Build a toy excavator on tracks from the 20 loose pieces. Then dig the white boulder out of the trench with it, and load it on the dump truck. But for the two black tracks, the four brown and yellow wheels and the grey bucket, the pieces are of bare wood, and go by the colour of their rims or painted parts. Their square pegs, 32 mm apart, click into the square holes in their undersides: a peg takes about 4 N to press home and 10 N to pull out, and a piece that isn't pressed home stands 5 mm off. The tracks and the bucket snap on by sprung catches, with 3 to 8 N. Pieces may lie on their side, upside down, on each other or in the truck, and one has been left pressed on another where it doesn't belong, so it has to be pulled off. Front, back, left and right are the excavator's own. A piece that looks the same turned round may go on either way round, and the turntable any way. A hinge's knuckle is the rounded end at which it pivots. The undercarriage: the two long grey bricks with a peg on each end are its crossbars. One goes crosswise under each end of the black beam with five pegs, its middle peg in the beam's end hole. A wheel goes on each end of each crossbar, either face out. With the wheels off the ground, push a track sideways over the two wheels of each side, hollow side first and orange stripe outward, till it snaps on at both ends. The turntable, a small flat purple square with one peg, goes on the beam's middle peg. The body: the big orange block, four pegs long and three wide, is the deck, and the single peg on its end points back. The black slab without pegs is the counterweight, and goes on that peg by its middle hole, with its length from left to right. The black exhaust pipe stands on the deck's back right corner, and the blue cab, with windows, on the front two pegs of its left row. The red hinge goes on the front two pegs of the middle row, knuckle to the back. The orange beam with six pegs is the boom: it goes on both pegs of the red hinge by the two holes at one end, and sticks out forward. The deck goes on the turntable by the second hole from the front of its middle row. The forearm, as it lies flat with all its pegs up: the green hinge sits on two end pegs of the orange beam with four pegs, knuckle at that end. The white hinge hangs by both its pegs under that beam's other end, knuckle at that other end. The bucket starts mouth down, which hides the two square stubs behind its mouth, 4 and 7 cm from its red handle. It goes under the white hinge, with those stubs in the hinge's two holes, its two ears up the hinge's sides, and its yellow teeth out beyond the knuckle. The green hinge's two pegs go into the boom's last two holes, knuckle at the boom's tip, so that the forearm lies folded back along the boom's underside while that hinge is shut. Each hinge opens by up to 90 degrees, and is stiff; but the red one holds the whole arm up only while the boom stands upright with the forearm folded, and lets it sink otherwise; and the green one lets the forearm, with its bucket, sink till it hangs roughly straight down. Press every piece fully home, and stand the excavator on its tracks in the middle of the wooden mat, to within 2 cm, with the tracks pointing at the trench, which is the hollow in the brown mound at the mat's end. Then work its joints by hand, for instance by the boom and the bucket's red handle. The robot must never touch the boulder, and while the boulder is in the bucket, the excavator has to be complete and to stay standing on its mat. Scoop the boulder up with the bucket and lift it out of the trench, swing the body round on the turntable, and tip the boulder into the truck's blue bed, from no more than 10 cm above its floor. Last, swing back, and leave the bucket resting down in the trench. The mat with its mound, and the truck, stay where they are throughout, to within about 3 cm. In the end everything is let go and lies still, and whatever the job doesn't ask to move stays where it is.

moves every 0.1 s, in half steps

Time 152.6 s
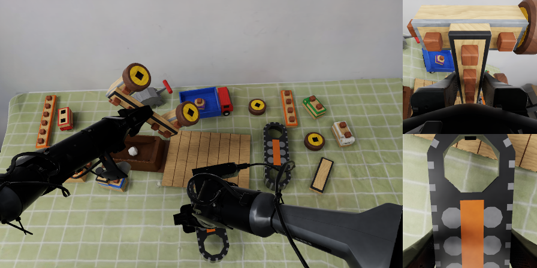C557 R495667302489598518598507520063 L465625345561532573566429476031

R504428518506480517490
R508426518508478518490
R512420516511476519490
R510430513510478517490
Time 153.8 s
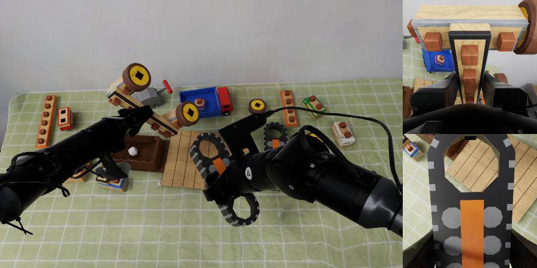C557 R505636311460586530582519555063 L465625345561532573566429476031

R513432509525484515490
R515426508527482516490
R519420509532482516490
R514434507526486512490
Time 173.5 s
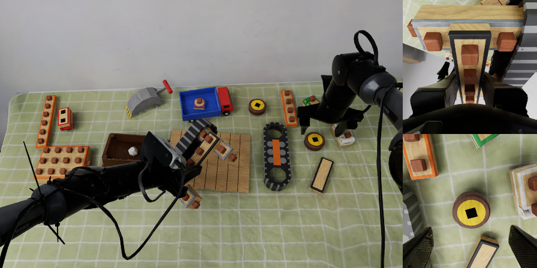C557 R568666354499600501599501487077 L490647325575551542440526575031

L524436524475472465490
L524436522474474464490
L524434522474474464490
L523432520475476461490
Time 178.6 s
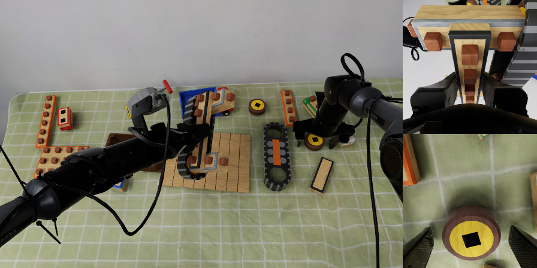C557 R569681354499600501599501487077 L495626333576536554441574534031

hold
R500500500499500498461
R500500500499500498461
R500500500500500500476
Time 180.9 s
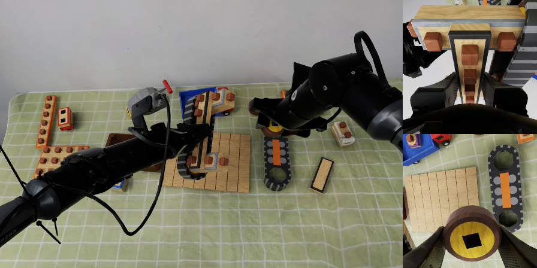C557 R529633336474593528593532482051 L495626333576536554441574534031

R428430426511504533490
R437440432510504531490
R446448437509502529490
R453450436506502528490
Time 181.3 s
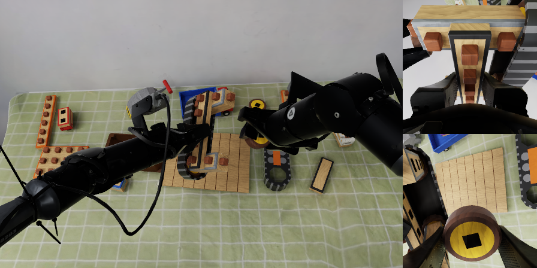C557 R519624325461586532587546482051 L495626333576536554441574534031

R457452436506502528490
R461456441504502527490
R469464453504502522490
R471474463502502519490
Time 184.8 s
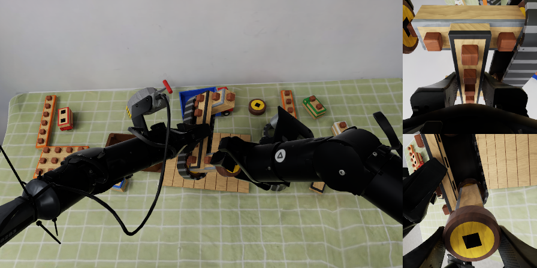C557 R505624312440573533573567484051 L495626333576536554441574534031

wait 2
R504498503501502502490
R506496504499504503490
R504498505
R502498504
hold
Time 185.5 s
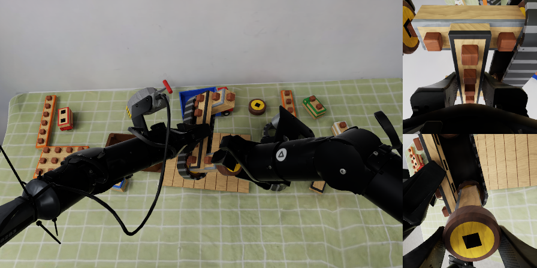C557 R505624312440573534572567483051 L495626333576536554441574534031

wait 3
R500500500501502497490
R498502501
R497504504
R495504504
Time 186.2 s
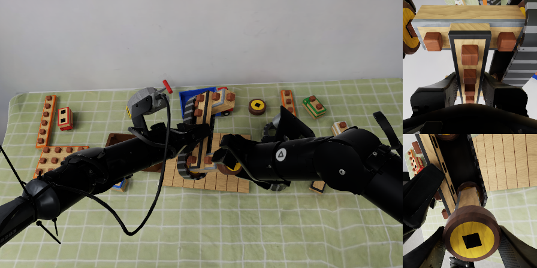C557 R506624313441573534572567481051 L495626333576536554441574534031

R493506503
R493506503
R495506503
R496504500
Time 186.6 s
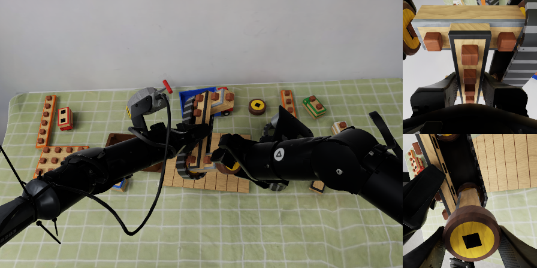C557 R505624313441573535572567481051 L495627334575536555440573533031

R496504500
R496504500
R496504500
R498504501
hold
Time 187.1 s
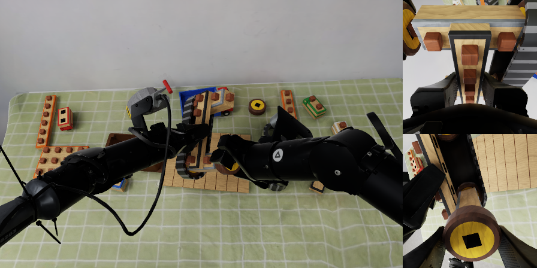C557 R505624313441573535572567482051 L495627334575536555440572534031

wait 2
R504496498
R506492495
R512486492
R515482491
R515482489
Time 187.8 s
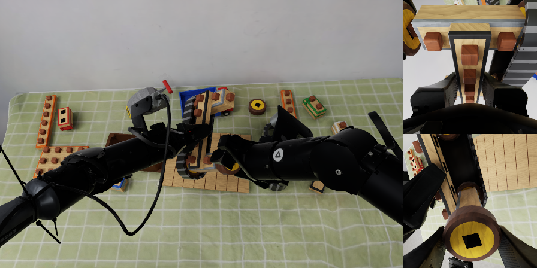C557 R505624313441573535573567482051 L495627333576536554441573534031

R515482489
R511486490
R510488493 L496502502
R506490495 L495504503
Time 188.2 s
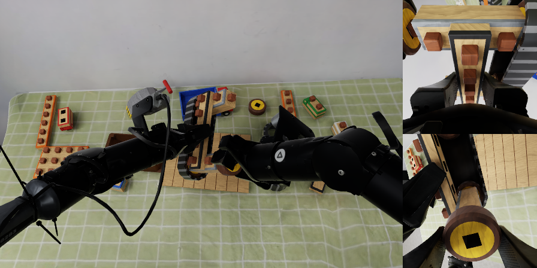C557 R505624312441574534573566482051 L495626333576535554442574534031

R505492497 L495504504
R504494498 L495502504
R502496499 L496502502
R502496499 L496502502
R502496499 L496502502
R503496501 L496502502
R503496501 L496502502
R503496501 L496502502
R504494500
R504494500
R503494501
R502496499
R502496499
R502496499
R501496497
R502496499
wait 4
R500500500
R497500499499500498490
hold
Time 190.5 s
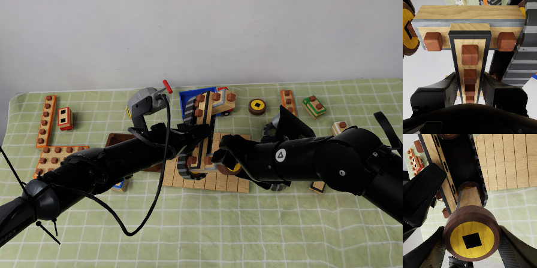C557 R506623312441573535573566482051 L495626333576535554442574534031

R496502500
R494504501
R493504503
R493506503
R491508504
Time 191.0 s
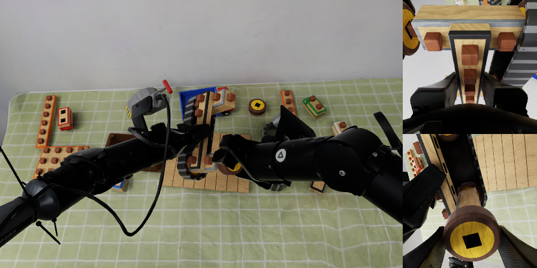C557 R506623313442573535572566482051 L495626333576535554442574534031

R491508504
R493508503
R493508503
R492508502
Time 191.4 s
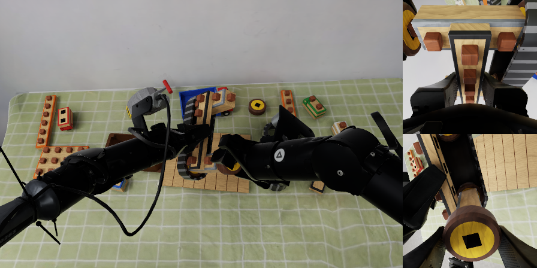C557 R505624313442573535573566482051 L495627333576536554441573534031

R494506501
R496502502
L504496500
L504496500
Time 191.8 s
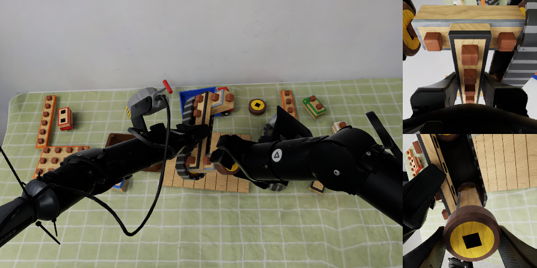C557 R505624313442574535573566482051 L495627333575536555441573534031

L504496498
L504496498
L504496498
L504496498
L502496499
L502496499
L502498499
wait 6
R504496498
R508492494
R514488491
R516482488
R515484489
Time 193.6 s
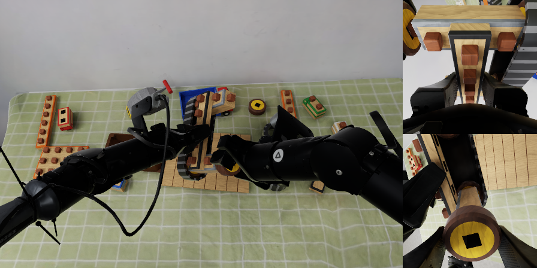C557 R505624312442574534573566482051 L495626333577535554442574535031

R514484491 L497502504
R511486495 L497504504
R507486497 L497504504
R504490500 L495506504
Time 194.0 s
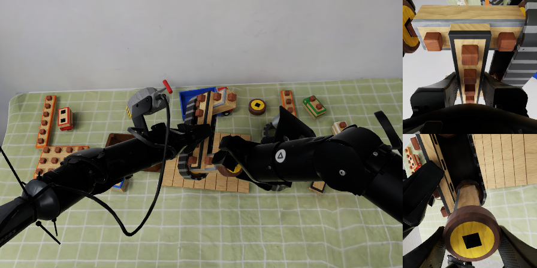C557 R506623312442574533573565482051 L496626333577535554443574535031

R503494501 L495506504
R501498502 L495504504
R499500503 L496504502
hold
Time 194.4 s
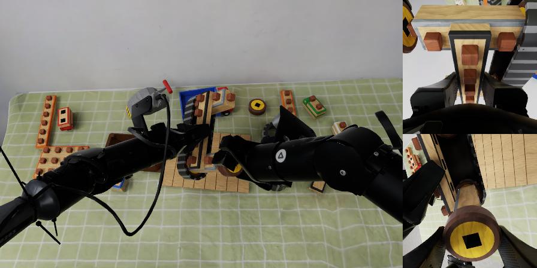C557 R506623312442574533573565482051 L495626333576535554442574534031

hold
hold
hold
hold
hold
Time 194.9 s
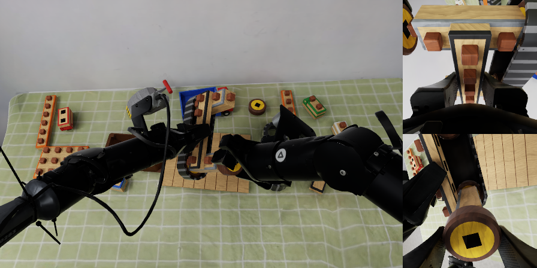C557 R506623312442574534573566482051 L495626333576535554441574534031

hold
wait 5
R496502502502500499490
R493506503
R492508506
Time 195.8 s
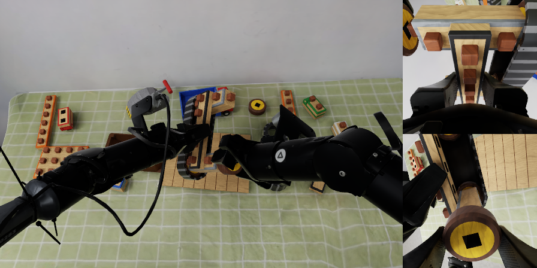C557 R505623313442573535573566483051 L495626333576535554441573534031

R492510506
R493514503
R493514503
R495512503
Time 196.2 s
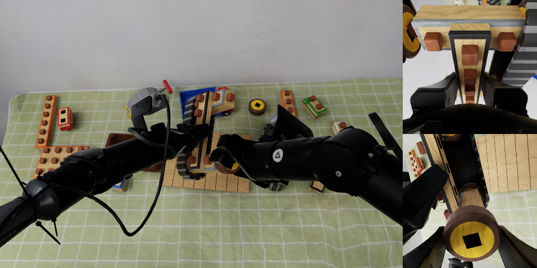C557 R505623313441573536573567483051 L495626333576536554441573534031

R496510502
R496510502
R497510499
R497508499
R498508501 L503496501
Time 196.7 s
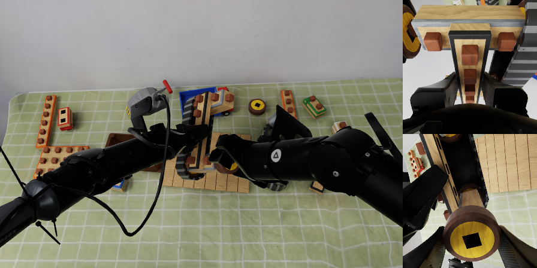C557 R504624313442573536573566483051 L495627333575536555440573534031

R499506498 L504496500
R499504498 L504496498
L504494498
L504494498
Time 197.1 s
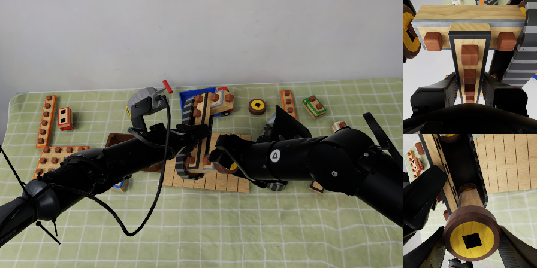C557 R504624313442573536573566482051 L494627334575536555440572534031

R505498496 L504494498
R508494494 L504496498
R514488491 L504496498
R516484488 L504496498
R516482486 L504496498
R515480489
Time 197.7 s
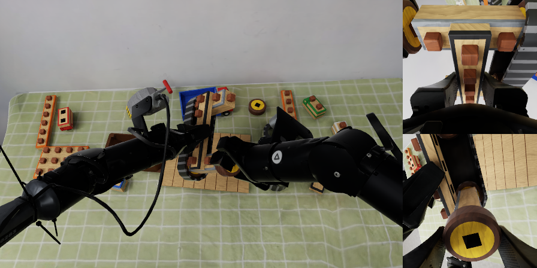C557 R505624312442574534574565482051 L495626333577535554442574534031

R512482492 L497500504
R509484496 L495502504
R505490497 L494504505
R504492498 L494504505
R502494499 L495504504
R500496500 L495504504
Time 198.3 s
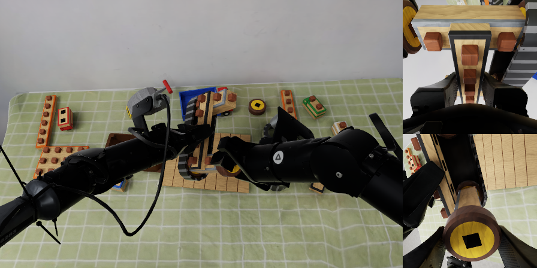C557 R505624312442574534574565482051 L496626333577535554442574534031

R503494501 L496504502
R504494503 L496502502
R504494503
R503494501
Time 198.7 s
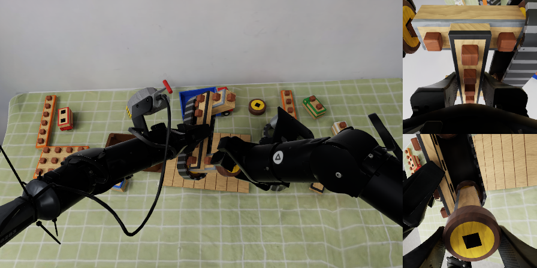C557 R505624312442574534574565482051 L495627333576536554441573534031

R503494501
R503494501
R502494499
R502494499
R502494499
R502494499
R502496499
R500496500
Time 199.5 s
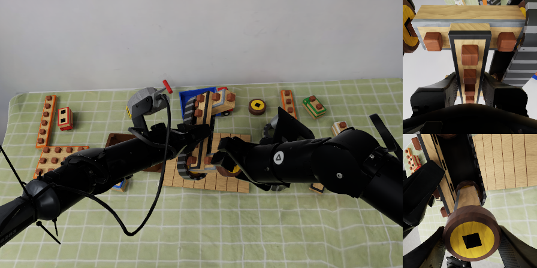C557 R505624312442574534574565483051 L495627333576536554441574534031

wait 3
R499500503
R495502504501500502490
R494504505
R494506505
R493508503
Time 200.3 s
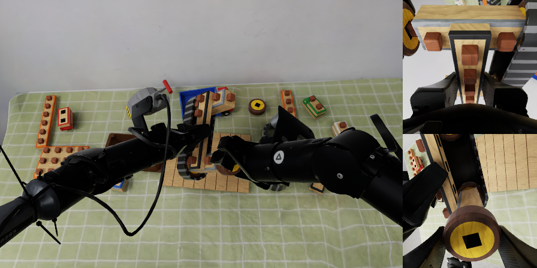C557 R505624313442573536573566484051 L495627333576536554441574534031

R493512503
R493512503
R494512501
R494512501
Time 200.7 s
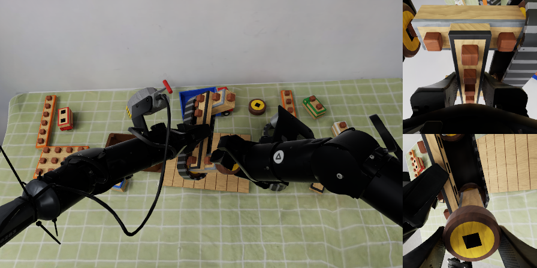C557 R505623313441573536573567484051 L495627333576536554441574534031

R494512501
R494512501
R496510500
R497510499
R499508498
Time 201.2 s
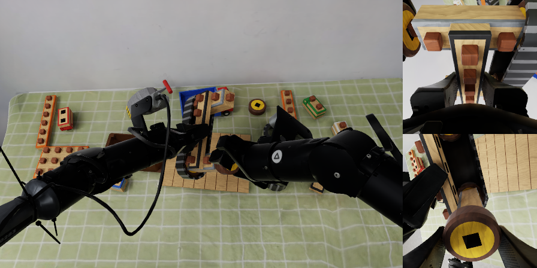C557 R504624313441573536573567483051 L495627334576536555440573535031

R500506500
R500506500
R500504500
L504498498
L504498498
L504498498
R505498497 L504498498
R508492494 L504498498
R511488490 L504498498
R516482486
R516482486
R515482489
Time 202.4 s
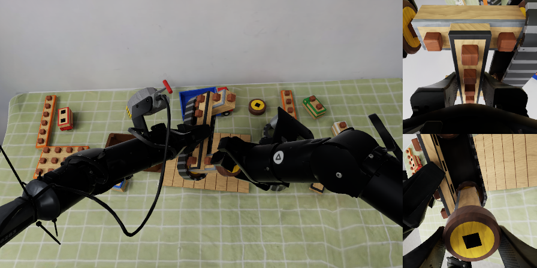C557 R505624312442574534573566483051 L496626333577535554442574534031

R512482492 L497502504
R511484495 L494504505
R507488497 L494504505
R504490498 L494504505
R504492498 L494504505
R503494501 L494504505
R502494499 L495502504
R502494499 L497502504
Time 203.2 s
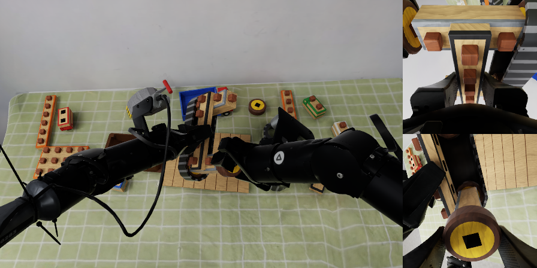C557 R505624312442574534573566483051 L496626333577535554442574534031

R502494499 L497502504
R502492499
R502492499
R502494499
R502494499
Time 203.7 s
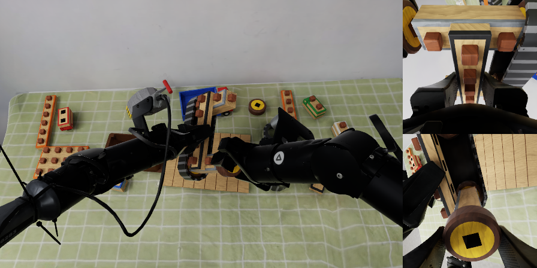C557 R505624312442574535573566483051 L496626333576535554442574534031

R502494499
R502494499
R502494499
R502494499
R502494499
R500496500
hold
L503502496
L501502497
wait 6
R499496503
R497498504
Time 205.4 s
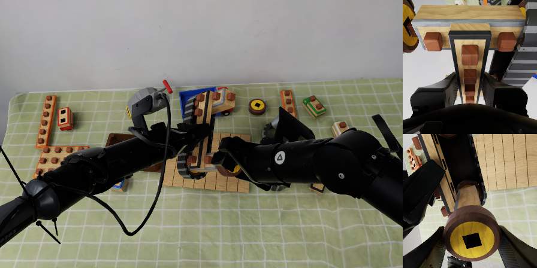C557 R505624312442573535573566483051 L495626333576535554441573534031

R495502504
R495508504
R494510505
R494510505
R492512506
R492512506
R493510508
